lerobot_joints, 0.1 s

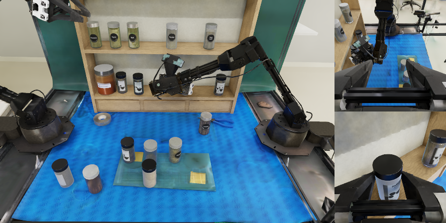R joints -6 41 -14 -61 110 126, 215 -85 155, 75 -61 -25, -63 -78 1, 40. L joints 1 -55 22 -2 53 1, -2 227 464, -1 -94 -35, -100 1 1, 53. Camera -621 5 603, 81 -1 -59, 0 -100 2
{"right_j1.pos": -6.4, "right_j2.pos": 41.1, "right_j3.pos": -13.7, "right_j4.pos": -60.7, "right_j5.pos": 110.3, "right_j6.pos": 126.0, "right_grip.pos": 65, "left_j1.pos": 1.1, "left_j2.pos": -54.9, "left_j3.pos": 22.1, "left_j4.pos": -2.0, "left_j5.pos": 53.1, "left_j6.pos": 0.9, "left_grip.pos": 85}

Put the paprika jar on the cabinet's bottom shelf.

{"right_j1.pos": -6.8, "right_j2.pos": 40.5, "right_j3.pos": -12.5, "right_j4.pos": -60.8, "right_j5.pos": 110.0, "right_j6.pos": 127.0, "right_grip.pos": 48, "left_j1.pos": 1.1, "left_j2.pos": -54.9, "left_j3.pos": 22.1, "left_j4.pos": -2.0, "left_j5.pos": 53.1, "left_j6.pos": 0.9, "left_grip.pos": 87}
